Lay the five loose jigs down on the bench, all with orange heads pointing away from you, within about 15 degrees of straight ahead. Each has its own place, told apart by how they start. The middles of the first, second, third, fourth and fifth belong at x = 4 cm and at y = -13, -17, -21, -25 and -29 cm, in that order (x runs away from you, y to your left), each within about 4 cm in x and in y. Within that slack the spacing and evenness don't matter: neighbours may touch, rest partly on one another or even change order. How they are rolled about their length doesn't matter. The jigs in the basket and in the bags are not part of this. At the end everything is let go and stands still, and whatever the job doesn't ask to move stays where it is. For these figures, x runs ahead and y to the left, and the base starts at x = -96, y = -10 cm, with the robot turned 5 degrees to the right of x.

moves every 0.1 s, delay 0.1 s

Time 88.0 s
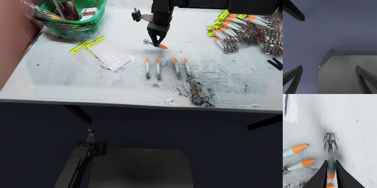C561 R516591356499600498527503596015e569510311 L441690272501594535600499498099e431601192

R511488499503457500490
R509487498502458501490e504500499
R503487495501464502490e508506499
R495490492500470505490
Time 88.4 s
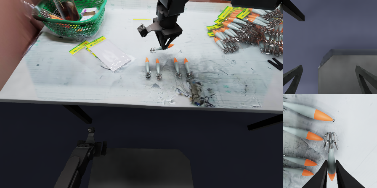C561 R522588353502600501454500589015e571510311 L441690272501594535600499498099e431601192

R500499485499473503490
R495498480497476505490
R499495483499477504490e517513497
R495494481498479505490e513494497
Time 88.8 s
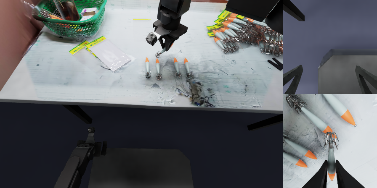C561 R524590348500600499425501566015e575515310 L441690272501594535600499498099e431601192

R502493481500477501490
R504490484501476500490
R509488487503474499490
R511490487503473498490e500453493
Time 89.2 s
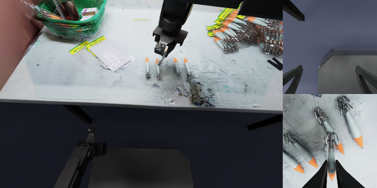C561 R523591342498600498409499542015e577510309 L441690272501594535600499498099e431601192

R511494485501472498490e500461493
R512494489502472497490
R508502490500482499490
R507508495500490499490
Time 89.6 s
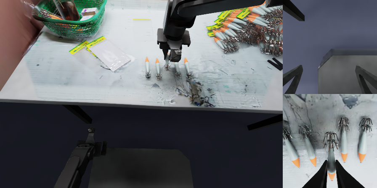C561 R526591336499600499400499502015e577499308 L441690272501594535600499498099e431601192

R504514500501496500490
R503517500e506521503
R501518498e507524503
R498514496498502502490
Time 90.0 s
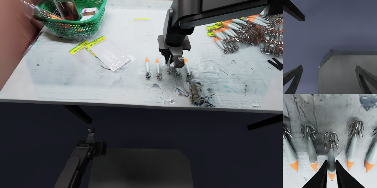C561 R527597336501600501400501497015e577501308 L441690272501594535600499498099e431601192

R500502502
R500499503
R500499503
R500499503
R500499503
R501499503
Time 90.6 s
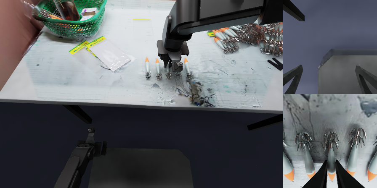C561 R527599335500600500400500497015e578505308 L441690272501594535600499498099e431601192

R501499502
R501499501
hold
hold
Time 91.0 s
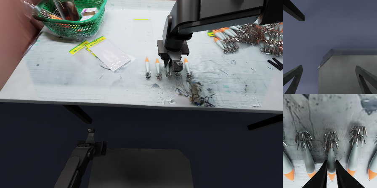C561 R527599336500600500400500498015e578505308 L441690272501594535600499498099e431601192

hold
R500499501500500500519
R500498501500500500519
R500495500500500500516
R500491500
R500477500
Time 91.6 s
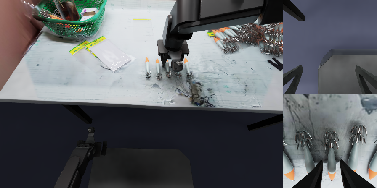C561 R527599336500600500400500498032e579504308 L441690272501594535600499498099e431601192

R501465500e509481494
R504451498e516471489
R507449493502498501500
R512454487
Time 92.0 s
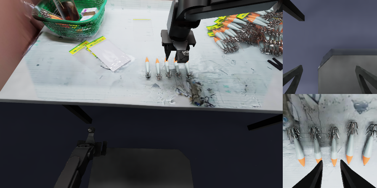C561 R530585335500600499400500500032e583497305 L441690272501594535600499498099e431601192

R512459486501497500500
R508472488
R504481492
R500490494
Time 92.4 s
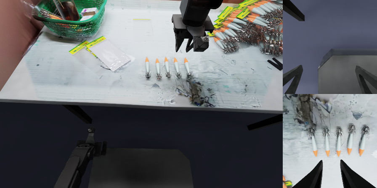C561 R534575332500600500400500499032e588489301 L441690272501594535600499497099e431601192

R499493496
R499494498
R499494498
R499495499
